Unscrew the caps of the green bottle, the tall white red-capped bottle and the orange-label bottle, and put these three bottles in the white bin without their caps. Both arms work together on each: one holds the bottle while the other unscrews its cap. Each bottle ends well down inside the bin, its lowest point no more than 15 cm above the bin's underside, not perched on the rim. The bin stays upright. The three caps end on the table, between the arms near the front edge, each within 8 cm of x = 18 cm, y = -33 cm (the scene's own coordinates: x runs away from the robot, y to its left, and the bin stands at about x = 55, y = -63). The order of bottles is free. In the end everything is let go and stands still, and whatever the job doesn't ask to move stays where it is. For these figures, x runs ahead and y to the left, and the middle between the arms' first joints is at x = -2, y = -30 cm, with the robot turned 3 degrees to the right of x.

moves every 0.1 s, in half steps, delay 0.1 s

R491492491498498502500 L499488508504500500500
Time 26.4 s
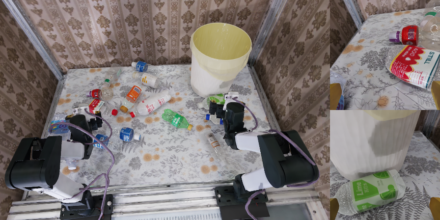C557 R569685382510535593599496490093 L403692372467535588594521527093

R481484485494494504500 L499478516506500500500
R460462463488488507500 L504454538512502501500
R437438450483482513500 L510430561518504501500
R427432445481480515493 L526426572514510499500
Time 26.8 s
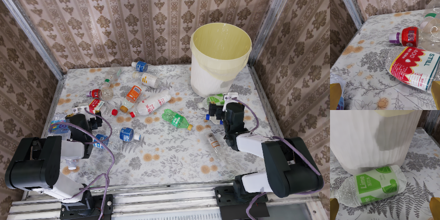C557 R566683378507539592600496493093 L403690374467533588594521527093

R431440448477482515493 L542442569504516498500
R441464446471486512495 L552466557494518500500
R446472442469486512500 L565486552484522499495
R446464440471486512500 L575496553478526499495
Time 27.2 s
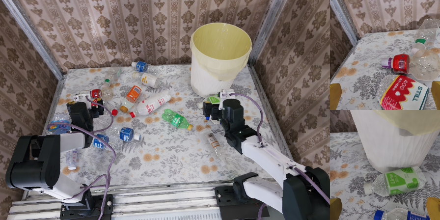C557 R555672371495545589600503505086 L408680384472529591595520523093

R447454445475486514500 L577506551474528498500
R446448442477486515493 L579512549472530498500
R446446440475486514493 L581516547468530498500
R448448441477486513500 L579516545470530498500
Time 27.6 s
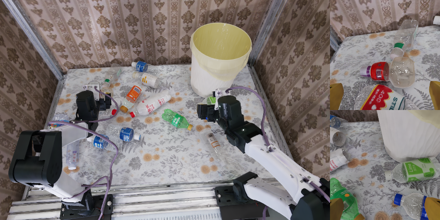C557 R547667365486553583599508512083 L417679391482536591597520512089

R448446441477488513500 L583514547470532498500
R450446439477488515500 L583516545470532498500
R452446439477488515500 L582516541470532498500
R454446441477488513494 L584514541470532498494
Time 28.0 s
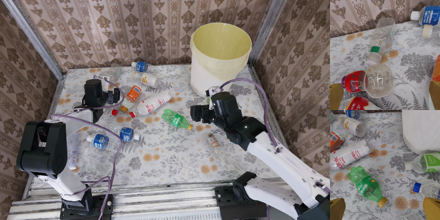C557 R536659357474561575597516521080 L430680401496549587598519494089

R452450441477488513494 L586512539468532500494
R455456445477488511500 L582512539470532500500
R467468454479492509500 L584516535468532500500
R478476465484496507500 L586518534466534498500
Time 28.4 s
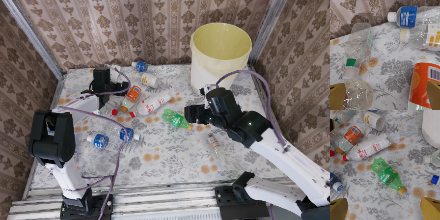C557 R528651349464566567593523527074 L442679410508559581596517479084

R484480471486498505500 L582520529468532498500
R489484479479520523500 L579526525468530498495
R495482488474536538500 L571532517468528500495
R499484492471548548500 L563532512470526500500
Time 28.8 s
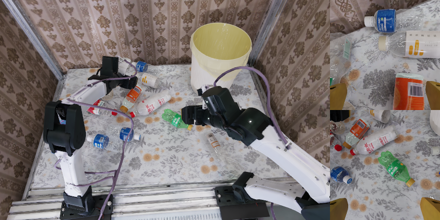C557 R525649346462569562593530523074 L453680418518567572593512465081

R498484494477540541500 L546530501476520500500
R498482494475542543500 L535534492478516501500
R498482496475542543500 L527536492480512501500
R498482496475542543500 L524536496484512499500
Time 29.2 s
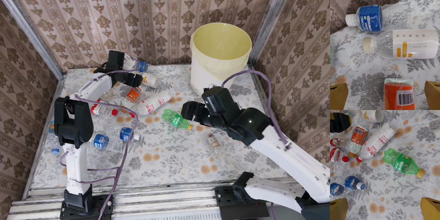C557 R526650346462570561588548499074 L458683420523574563590509457079

R498482496480538539500 L524534496486510499500
R500482496482536535500 L524528496488510499500
R500482496488526525500 L522516497492510499500
R500482496482534535500 L520514497494508500500
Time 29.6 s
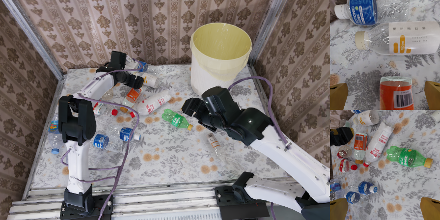C557 R526650346462570561578560481074 L459688420524577559589507455079

R500482496475544545500 L518518495494508500500
R500482496471556554500 L516522497492506499500
R500482496477544543500 L516520497494506500500
R502482498471556554500 L516514497494506498500
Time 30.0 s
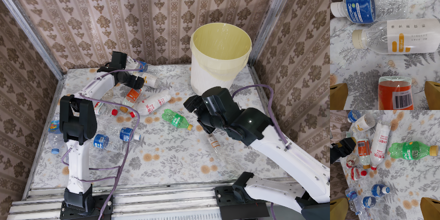C557 R526650345461570560559569458074 L460690420524578557589506454079

R502482498462570566500 L516508497496506498500
R502482496469558554500 L516506497496506498500
R502482496482538537500 L516506497496506498500
R502482496491520519500 L516506497496506498500
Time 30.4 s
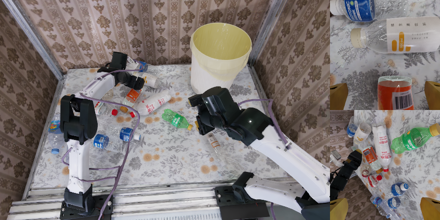C557 R526650345461569561527572436074 L460690420524579557589506454079

R502482496497512512500 L516506497496506498500
R502482496499506508500 L516506497496506498500
R502482496500504506500 L514506497496506498500
R502482496 L510504497
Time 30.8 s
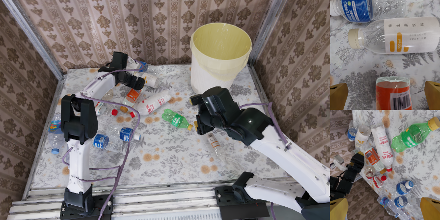C557 R526651345461569561520571432074 L461691420525579556588505453079

R502482496 L504502498
R502482496
R502482496
R502484496
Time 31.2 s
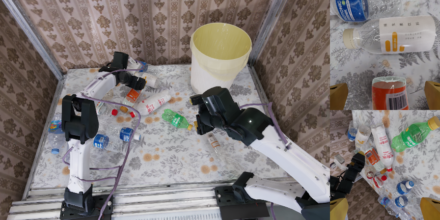C557 R526650345461569561519571432074 L462691420526580555588504452079

R502486498
R502492496
R502494496
R502494498
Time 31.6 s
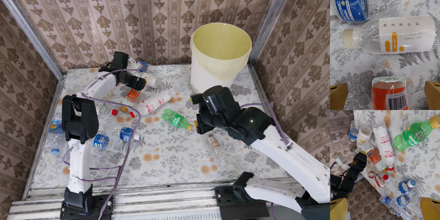C557 R526649345461569561518571432074 L462691420526580554587504452079

R502494498
R502494498
R502494498
R502494498
R502494498
R502494498
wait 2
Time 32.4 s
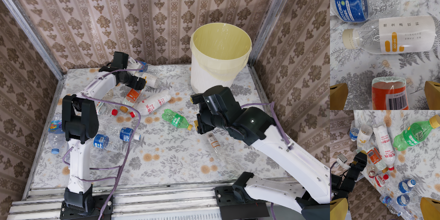C557 R526648345460568561517571432074 L462691420526580554587504452079

hold
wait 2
L500524500496500502500
L500546498492500503500
L500572494488500503500
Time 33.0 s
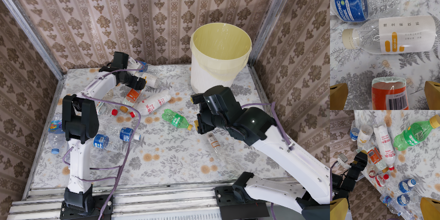C557 R526648345460568561517571432074 L462692420526580554587504451079

L501588492484500505500
L501580492486500505500
L501576490486500505500
L499568490488500503500
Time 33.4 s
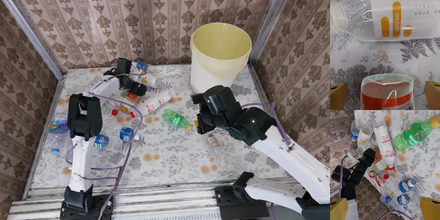C557 R526648345460568561517571432074 L462704419525584547587502451079

L499556490490500503500
L499550490492500503500
L501540492494500504500
L499546488492500503500
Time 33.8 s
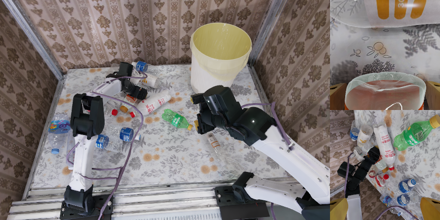C557 R526648345460568561517571432074 L462712418524587543587500451079

L499546488492500503500
L499544486492500503500
L499544486492500503460
L499544486492500503460
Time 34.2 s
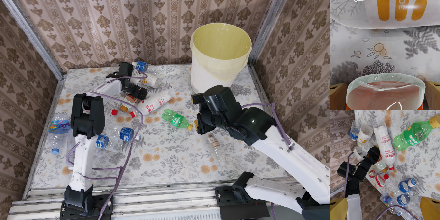C557 R526648345460568561517571432074 L462712418524587543587500451070

L497546484490500503460
L497548484490498503460
L497546484490498503460
L497546484490498503460
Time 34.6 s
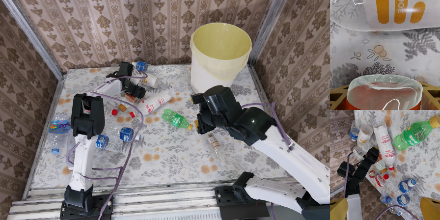C557 R526648345460568561517571432074 L462712418524587544587500451055

L495532482492498503490
L495520482494498504490
L495490478498498502490
L494462474502498500490
L494454474
L492428467504498500490
L492398469510498499490
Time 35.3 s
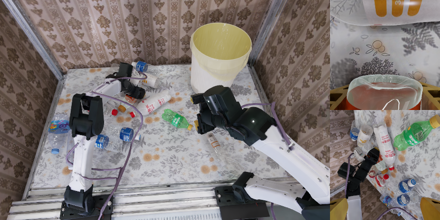C557 R526648345460568561517571432074 L462712417524587543587500451055

L492378467514498497490
L498358468514492493490
L504354466513486491490
L513384457499474486490
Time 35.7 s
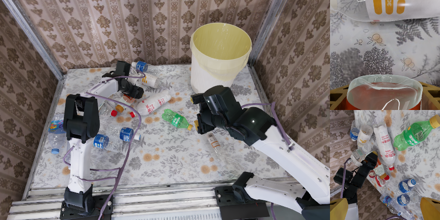C557 R526648345460568561517571432074 L461703412524586545588500452055

L519416447485466483490
L522442441475460482490
L522448441471456482490
L521436449473452480490
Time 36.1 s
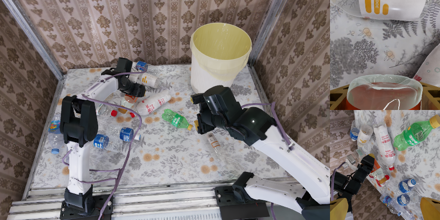C557 R526648345460568561517571432074 L465697406525588539593490463055

L521434453475452480490
L521440451473450480490
L521444447471452480490
L524446445469452478490
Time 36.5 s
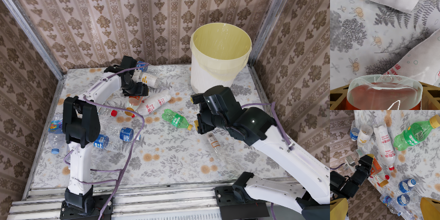C557 R526648345460568561517571432074 L468694400524592531597480485055

L528450444469452478490
L528454444467452478490
L530456442467454478490
L530456442467454478490
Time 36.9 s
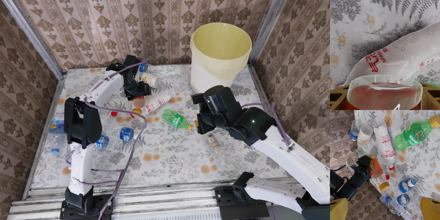C557 R526648345460568561517571432074 L472692394527594523595471510055

L528460442465454478490
R482498499504498500500 L530458442465454478490
R466494498506494500500 L530454442467452478490
R440488496512490501500 L529452446469456480490
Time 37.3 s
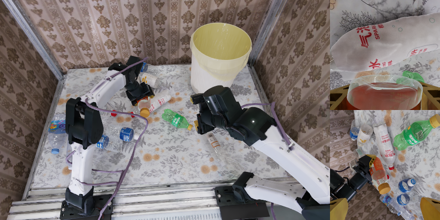C557 R526648344460568561518571432074 L477691387531594513588466534055

R422480503518490501500 L525452447471460480490
R413472509522490503500 L521452451475464482490
R409468518524494506500 L519450451477466483490
R410468526524496506500 L517450449477468485490
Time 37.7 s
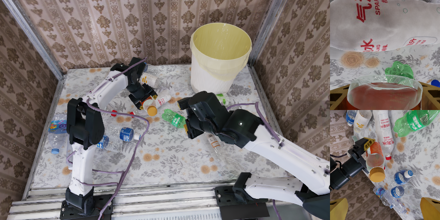C557 R514649341455567559527573437074 L481691383537593506577465553055

R418472529522498505500 L515450449479472485490
R436488536516502501500 L513444455485478487490
R455496539510506499500 L509444460491482489490
R465500540508506499500 L504446466495486492490
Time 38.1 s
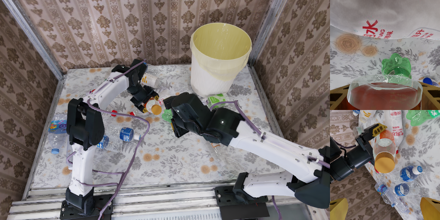C557 R503649344454565561530576442074 L484691379541591502569468565055

R472502536506506496500 L502448468496488494490
R476502533506506498500 L502450474498492494490
R480496529506504498500 L502450476498494494490
R484498525506504498500 L499450478500494494490
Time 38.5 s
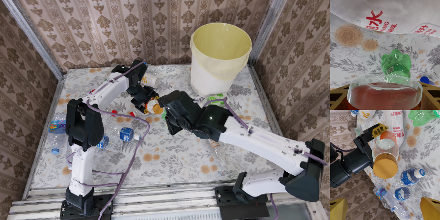C557 R499651347456567560531574441074 L484690377542591500565469569054

R486498525506504498500 L499450478502496496490
R488502527506506498500 L497450478
R488504529506506498500 L497450478
R490500529506506498500 L497450478
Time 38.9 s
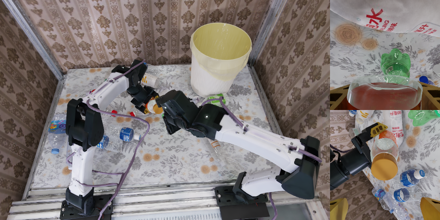C557 R498652347457567560532574440074 L485690377543590500564470570054

R492496526506506498500 L497450478
R492490524508504501500 L497450478
R495490520508504501500 L497450480
R497492520506504500500 L497450480
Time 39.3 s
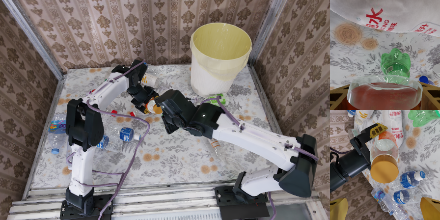C557 R497654348458568560533573440074 L485690377543590500564470570054

R497492520506504500500 L497450478
R497492520506504500500 L497450480
R495494518506504500500 L497450480
R495494518506504500500 L497450480
R497494516506504500500 L497450480
R497494514506504500500 L497450480
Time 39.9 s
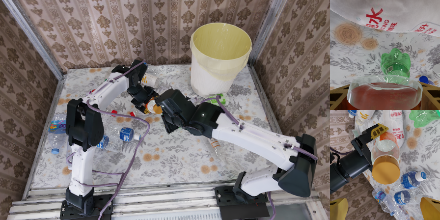C557 R497653349458568560532573440074 L485690377543590500564469570054

R497494514506504500500 L497454480
R497494514506502500500 L495466484
R497494514 L497484488
R497494512 L497500492
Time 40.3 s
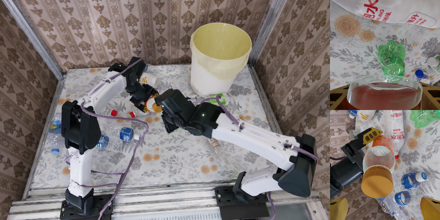C557 R497653349458568561532573440074 L485684376544590503563467570054

R497496512 L497504492
R497496512 L498500494
R497496512 L498500494
R497496512 L498498496
R497496512 L498498496
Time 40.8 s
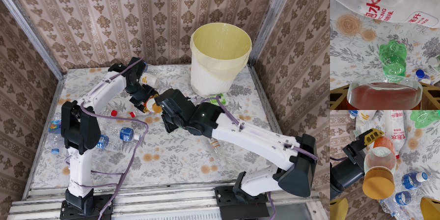C557 R497653349458567561532574440074 L485684375544590503563467570054

R497496510 L498498496
R497498510 L498498496
R497498508 L498498496
R497498508
R497498508
R497498508
R495502512 L500500498
R491506515502502496500 L500500500
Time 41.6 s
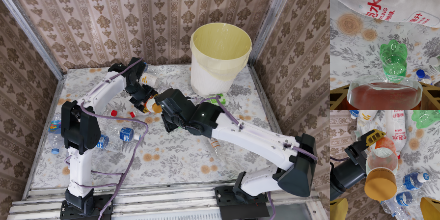C557 R497653350458567562531574441074 L484684375544590502563468570054

R485512521500502496500
R480516525498504494500
R480520527498504494500
R480522527496504494500
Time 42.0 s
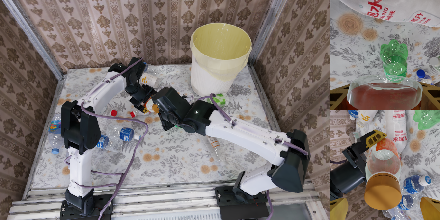C557 R494655353461568562533573440074 L484685375544590502563468570054

R487520521496502494500
R489514519
R495508510498502498494
R498504504500500498494
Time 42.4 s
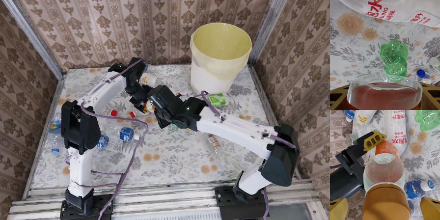C557 R492658356463570561534571438074 L484685375544590502563468570054

hold
hold
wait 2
R500502502500500498493
R500502502500500500493
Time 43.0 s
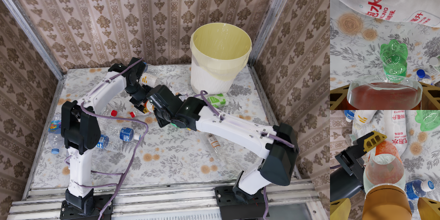C557 R491659357464570561534571438069 L484685375544590502563468570054

R500502500
hold
hold
hold
R502502500500500500460
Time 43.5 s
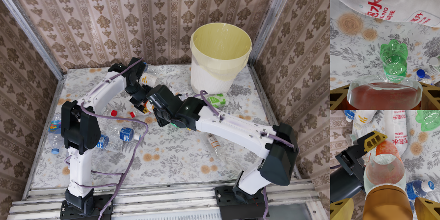C557 R491659357464570561534571439062 L484685375544590502563468570054

R502502500500500498460
R502502500500500498460
R500500502500500500461
R500500502500500500461
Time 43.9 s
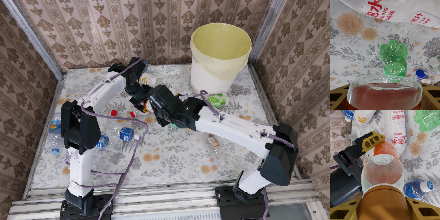C557 R491659357464571561535571438040 L484684375544590502563468571054

R500500502500500500461
R500500502518468471490
R500500502534436442490
R500500502549408415490
R500500500556392401490
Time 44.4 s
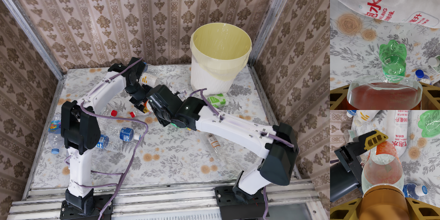C557 R491659357464571561551569450040 L484684375544590502563467571054

R498498500561384394490
R498498500563380392490
R498496500563380392490 L500502500
R498496500563380394490 L500504502
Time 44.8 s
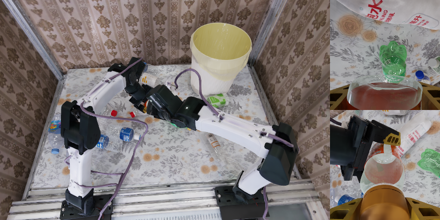C557 R491659357465571561592539507040 L484684375543590503562468571054

R496496500563380394490 L500508506
R496496500563382394490 L497512508
R496494500563382394490 L497514512
R496498500563380394490 L501518512
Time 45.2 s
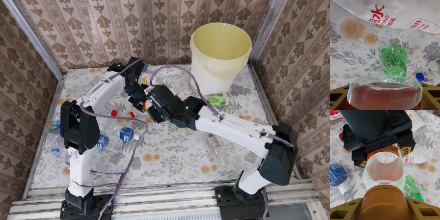C557 R490658356466571561577484562040 L483685376542591504562468572054

R498500500563380392490 L503522512498506496490
R498500500563382392490 L501526516498504496490
R503492490545414423490 L501528516
R507486484527446452490 L503530518
